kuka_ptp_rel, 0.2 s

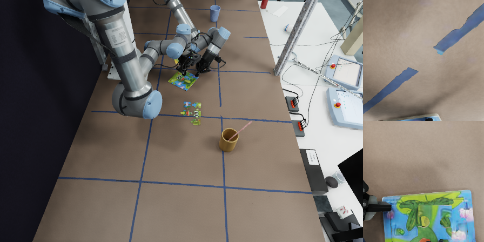R joints 25 -58 100 -91 105 108, 366 -114 64, 0 0 -100, -59 -81 0, 12. L joints -36 -162 -18 -152 -152 239, 450 -77 19, -49 -43 -76, 66 -75 0, 0. Camera 408 -1134 1004, -3 57 -82, 100 5 0

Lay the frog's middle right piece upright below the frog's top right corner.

R: PTP_REL {A1 1.00, A2 -2.02, A3 0.03, A4 1.58, A5 0.95, A6 2.93}
R: GRIP(0.1)
